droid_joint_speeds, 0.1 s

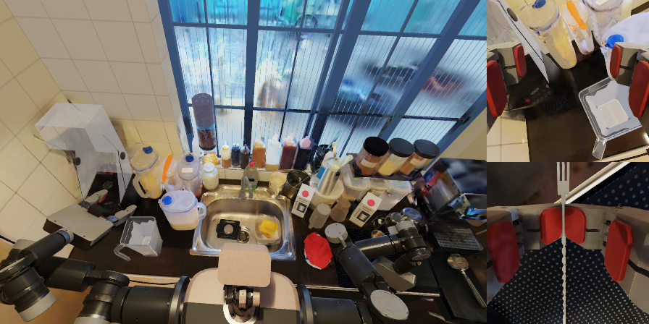R joints -30 98 -29 106 -65 -118 -51, 204 -593 8, 0 0 -100, 57 82 0, 5. L joints -83 14 -13 -127 -125 118 -34, 342 499 410, 79 -1 -62, -30 -88 -37, 105. Camera -116 4 1222, 65 2 -76, 6 -100 2

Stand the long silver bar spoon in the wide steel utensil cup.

[-0.07, -0.11, 0.03, 0.11, 0.03, -0.06, -0.36, 0.95, 0.00, 0.00, 0.00, 0.00, 0.00, 0.00, 0.00, 0.00]
